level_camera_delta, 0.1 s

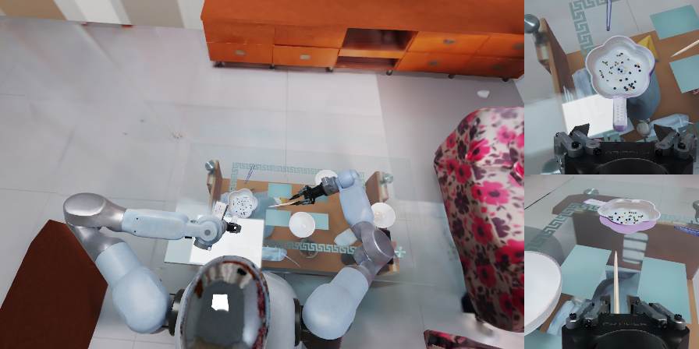R 169 1214 424, -78 61 -14, -18 0 98, 23. L -119 1104 290, 12 94 32, 93 1 -36, 90. Camera 1226, 2 90 43, 100 -2 0

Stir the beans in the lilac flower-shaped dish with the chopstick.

R500495499500500500501 L500500500500500500501
